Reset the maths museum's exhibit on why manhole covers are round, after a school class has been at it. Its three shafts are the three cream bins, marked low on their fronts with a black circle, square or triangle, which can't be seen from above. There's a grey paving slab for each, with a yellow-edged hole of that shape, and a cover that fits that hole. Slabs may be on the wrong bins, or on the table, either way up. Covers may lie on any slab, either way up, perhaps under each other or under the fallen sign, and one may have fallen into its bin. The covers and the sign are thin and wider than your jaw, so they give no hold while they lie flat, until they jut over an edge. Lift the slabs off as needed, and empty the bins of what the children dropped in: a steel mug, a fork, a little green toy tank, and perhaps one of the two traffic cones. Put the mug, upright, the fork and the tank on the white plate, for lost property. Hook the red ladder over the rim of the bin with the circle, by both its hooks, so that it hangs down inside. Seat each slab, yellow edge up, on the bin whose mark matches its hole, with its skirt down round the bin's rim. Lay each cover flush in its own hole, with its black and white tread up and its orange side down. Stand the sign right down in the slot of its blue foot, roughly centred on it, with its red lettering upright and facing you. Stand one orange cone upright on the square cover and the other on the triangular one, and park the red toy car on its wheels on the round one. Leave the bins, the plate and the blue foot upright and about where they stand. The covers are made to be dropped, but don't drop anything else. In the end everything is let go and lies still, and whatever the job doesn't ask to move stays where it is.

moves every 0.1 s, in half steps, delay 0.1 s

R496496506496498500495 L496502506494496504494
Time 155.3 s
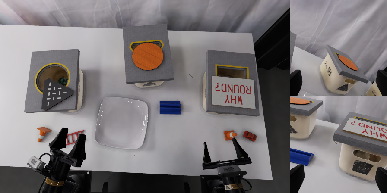C574 R567675256490521597599488512100 L439650266527494596579444474100

R493492512492496500495 L493504514490492508494
R485484527486494499488 L485506527481486517483
R480470539484492499490 L480502535477482523486
R473464557482490497480 L476502539473482527478
R467462570480488497485 L476504539471484527484
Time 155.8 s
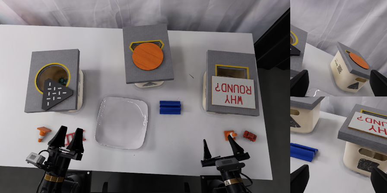C574 R564674261487535593598490518079 L435652270518508598585449489074

R471468561484488497492 L481504531477488521492
R469472566486488497482 L481504529479490519484
R467476572486488499482 L479506529479492517484
R464476582484488499491 L478504533477490519492
R473478563490490498500 L483502525483494515500
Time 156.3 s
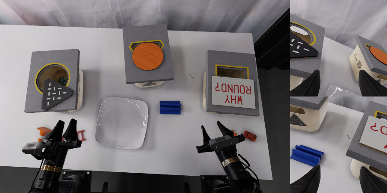C574 R557670274481548585596491527054 L431654276508526596591459504051

R471482563492490498483 L481502525483494513483
R471488567490490498483 L479504527479494513483
R466490578488490497491 L474504533475494515492
R473490561490492496500 L479502527481496513500
R471494561490492498483 L475504527481496513483
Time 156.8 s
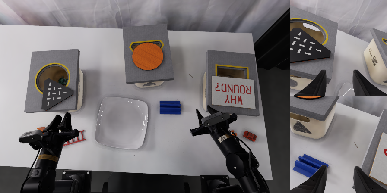C574 R551667288476555580594493533037 L426655281500540592594467514035

R467494566490490498483 L471506529479496511483
R462494576490486496492 L468506534475496513491
R469494560492490498500 L475504527480498509500
R469496562494490498487 L473506527478498507482
R465496566494488500486 L467506530476498509482
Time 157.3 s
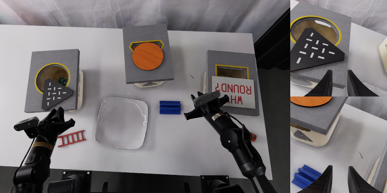C574 R545666301472560575592493539013 L420657287494553585595477521006

R462496576494486500494 L462508534472496509495
R469496560496488500500 L471506527480498507500
R469496560496488500496 L467508528478498507500
R465498566496488500500 L461510530476498505500
R460496576496486502500 L454510534472498505500
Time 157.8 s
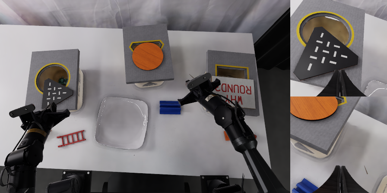C574 R538665315466562571588495547000 L413659292490565575595484527000

R469498560498490502500 L463508528478500507500
R469498560498488502500 L461510528476500505500
R465498566500486502500 L455514530474500505500
R460498576500484504500 L448514535472500505500
R471500557500488504500 L459512526478500505500
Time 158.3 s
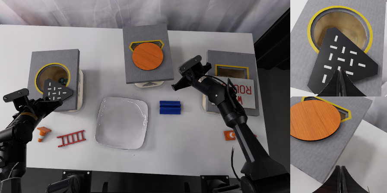C574 R531665329459562567584497554000 L404662299487578562595491531000

R471500557500488504500 L459516526478500503500
R469500566502486506500 L457520528476500503500
R464500576502484506500 L451522530474500503500
R475502557502488504500 L463518522478502503500
R477502553502490506500 L469516518482502503500
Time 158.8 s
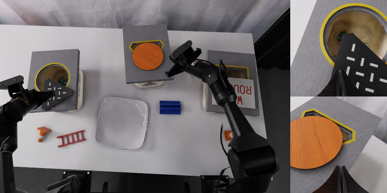C574 R524666342451560563578499562000 L396666304485586549594497533000

R478504551504490506500 L475516515486502501500
R477502553504490506500 L477514515488502501500
R480504545504492506500 L481512511490502500500
R486502537502492506500 L484510509492502500500
R489500529504494504500 L490506506494502502500
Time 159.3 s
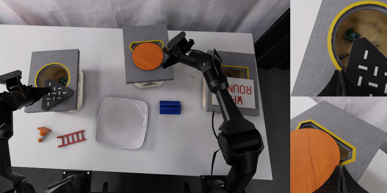C574 R519668352445556562575500567000 L392669306486589543595499533000

R493500522502494504500 L494502504
R495500520 L496500504
R495500518502496504500 L498500504
R497500518
R497500516502498504500
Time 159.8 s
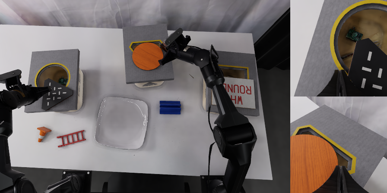C574 R516669356442554561573500569000 L391669306485590542595500532000

R499500514
R500498510
R502496506
R502496504
R504494502
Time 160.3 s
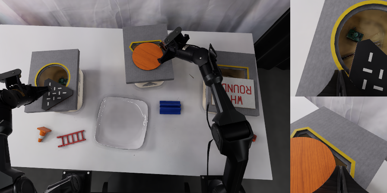C574 R515669357441554561572500569000 L391669307485590541595501532000

R504496502
R504498502
R504498502
hold
hold
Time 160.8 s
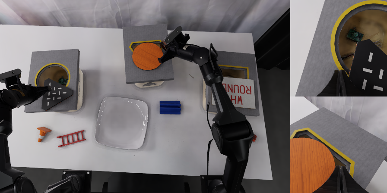C574 R516669358441553561572501569000 L391669307485590541595501532000

hold
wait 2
R502510500
R502516500
R504522500
R506526500
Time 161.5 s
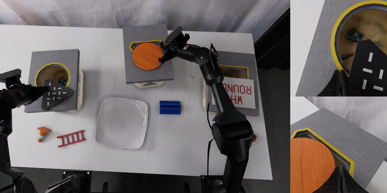C574 R516670357440553560571501570000 L391669307485590541595501532000

R506522504
R506520504
R506520504
R506522504
R506516504
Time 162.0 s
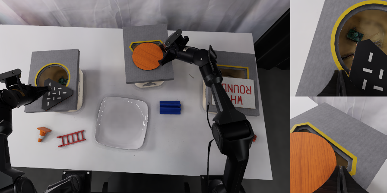C574 R516673357440553560571501570000 L391669307485590541595501532000

R506512504
R506508504
R504506504
R506506504
R506506504
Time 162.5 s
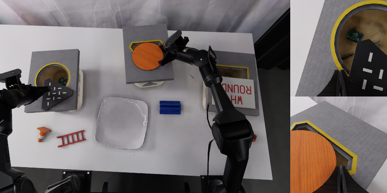C574 R516674357440553560571501570000 L391669307485590541595501532000

R504506504
R502506502
R502504500
R502504500
R500504498
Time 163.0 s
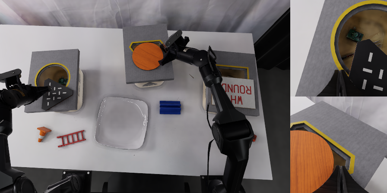C574 R517674358441553561572501569000 L391669307485590541595501532000

R500504498
R500504500
R500504498
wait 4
R494500494
R486496491
R475496487
R467496482
R461496478
R455496474
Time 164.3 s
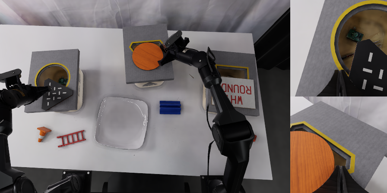C574 R515674357442553562574501567000 L391669307485590541595501532000

R451496474
R453496474
R455494474
R455494474
R455492476
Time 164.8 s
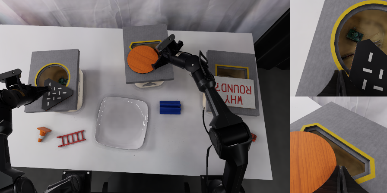C574 R509674353442553562573501568000 L391669307485590541595501532000

R455492476
R465490482
R469490483
R471488483
R471486483
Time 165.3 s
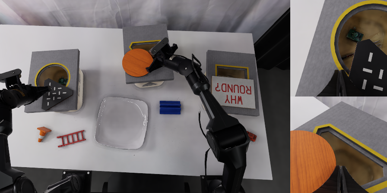C574 R504675350442554561573501568000 L391669307485590541595501532000

R475486487
R475486487
R475484489
R473484487
R473482487
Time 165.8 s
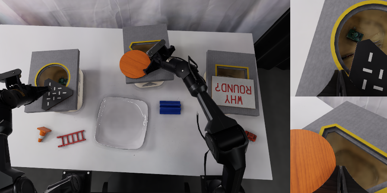C574 R501676348442554561573501568000 L391669307485590541595501532000

R477482489
R484480493
R488480497
R490480496
R490480496
R490480496
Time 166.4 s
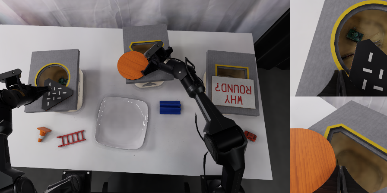C574 R499676347442555560573501569000 L391669307485590541595501532000

R494484500
R498488502
R500492502
R500492502
R500492502
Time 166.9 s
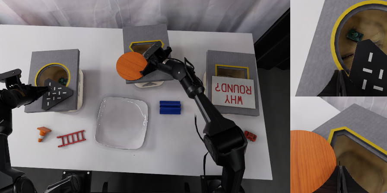C574 R498675346441554560572501569000 L391669307485590541595501532000

R500496502
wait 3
L502508500
L502516500
L502522500
L502526500500500498500
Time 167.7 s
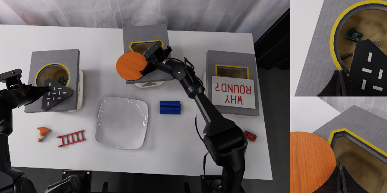C574 R498674346441554561572501569000 L391670307485590541595501532000

L502522500
L502522500
L502522500
L502522500
L502518500
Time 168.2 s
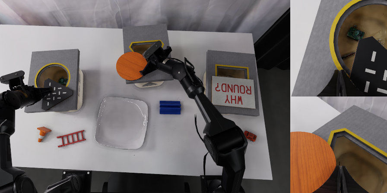C574 R498674346441554561572501569000 L391673307485590541595501532000

L502512500
L502508500
L502508500
L502508500
L502506500
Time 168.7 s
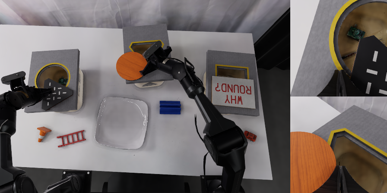C574 R498674346441554561572501569000 L391674307485590541595501532000

L502506498
L502506498
L502506496
L502506496
L502504496
L502504496
L502504496
L502504496
L502504496
L502504496
L502504496
L502504498
L502504498
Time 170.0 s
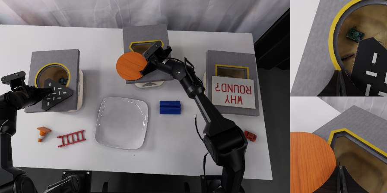C574 R498674346441554561572501569000 L391674307485589542595501532000

L502502498
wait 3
L508498500
L514494499
L524494501
L532494500
L534496500
L534496500
L534494500
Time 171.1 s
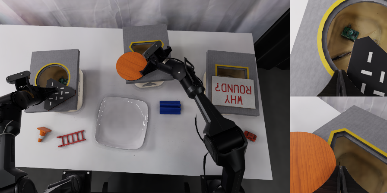C574 R498674346441554561572501569000 L396674308486590542595501532000

L534494500
L524494501
L518492501
L514488501
L516486503
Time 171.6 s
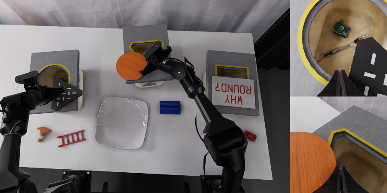C574 R498674346441554561572501569000 L402675307487590540595500531000

L510484504
L510484504
L512482503
L514482503
L514482505
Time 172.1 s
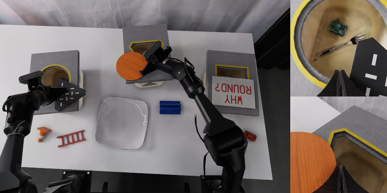C574 R498674346441554561572501569000 L405676307487591540595500531000

L508482504
L502482504
L500482504
L500482504
L500482504
L500482504
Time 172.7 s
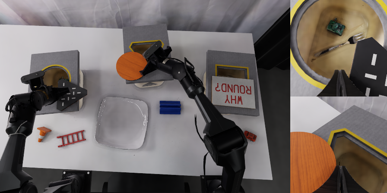C574 R498674346441554561572501569000 L406676307486591540595500532000

L498484504
L498486506
L496490506
L496490506
L496490506
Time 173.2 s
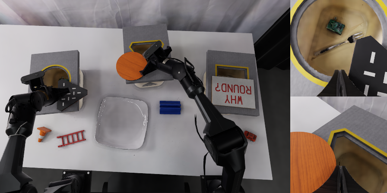C574 R498674346441554561572501569000 L407675307486591540595501532000

L496492506
L496492506
L498494506
L498494506
L498494506
L498496504
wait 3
R504478502 L496480500
R508456502 L492460498
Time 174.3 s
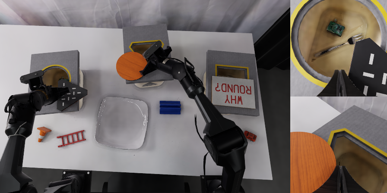C574 R498673347441553561572500569000 L407674308486590541595501532000

R504440498504498496514 L476454505498504500527
R502438492506498490507 L460462508496508498527
R485452483515496481505 L445480519498514498540
R467470474521496477500 L435500527498520498536
R463486474519494479500 L449512524496518498523
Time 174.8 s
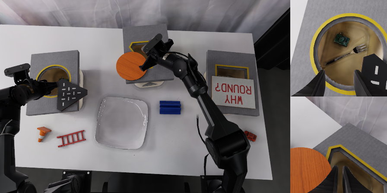C574 R496661346444551565571490570007 L397664312486588545597502526054

R455496474523494479505 L449514526498520498511
R455502474527494477505 L441512531500522498506
R469504481523496481500 L457512524500518498500
R463504480527492481500 L461512520500516496500
R455504474531488480500 L465514518502514496500
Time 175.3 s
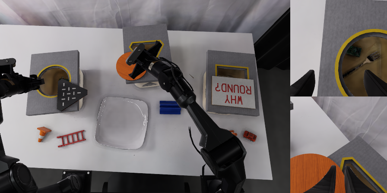C574 R486659341446546570564469570012 L385664317490587548599503514065

R448506468537486478508 L479514515500512496500
R444508465541482478508 L492514506498508496500
R442508463541478480507 L502512502498502494500
R444508465541476482500 L506512500496502494500
R448508466541474482505 L508514500496502494500
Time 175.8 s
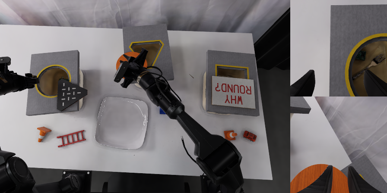C574 R475660334441534574550444566022 L381664319492586550599503510065

R448508466541472482500 L508514500496502494500
R448510464539468484505 L506512500498500494500
R448514462537466486500 L504508500
R450524460535464486500 L502504498
R450530460533464486500
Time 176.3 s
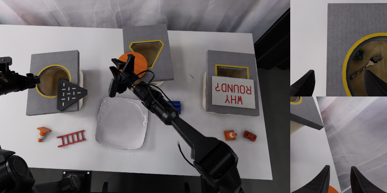C574 R466659329429519568531422554028 L382665319495587549600501509065

R452532460531464488500
R454532458531462488500
R458536458529462489500
R462538458529460489500
R468544461529460489500
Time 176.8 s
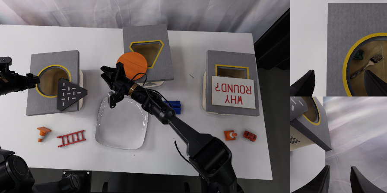C574 R457661321414509551514409539028 L382666319495587549600501509065

R472544465530460491500
R474542465530460491500
R474540463530460493500
R476538459530460493500
R478540459528464493500
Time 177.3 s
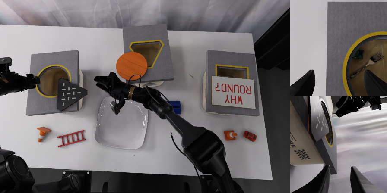C574 R450667314404504526502402521028 L382666319495587549600501510065

R484534469520472493500
R489530475516478495500
R491528478512480495500
R493526482510484496500
R495528484508486496500
